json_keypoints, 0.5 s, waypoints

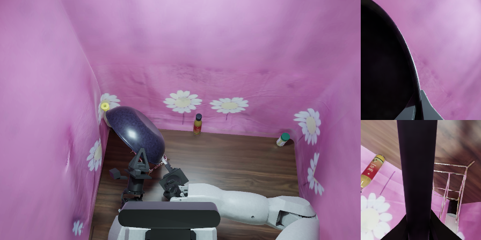R 405 16 215, 62 5 -79, -47 83 -31, 17. L 430 128 411, 86 -17 48, -48 -56 67, 4. Camera 78 -19 1367, 45 1 -89, 2 -100 0
{"right": {"points": [331.0, 9.6, 309.6, 413.5, 0.7, 220.9, 396.2, 31.5, 209.5]}, "left": {"points": [326.5, 148.2, 353.9, 424.3, 120.9, 419.0, 435.8, 134.3, 403.0]}}

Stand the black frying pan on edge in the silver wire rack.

{"right": {"points": [322.5, 18.3, 216.4, 404.0, 13.5, 127.8, 395.2, 30.2, 121.1]}, "left": {"points": [316.0, 156.6, 258.9, 412.0, 129.8, 326.4, 422.3, 140.7, 313.2]}}
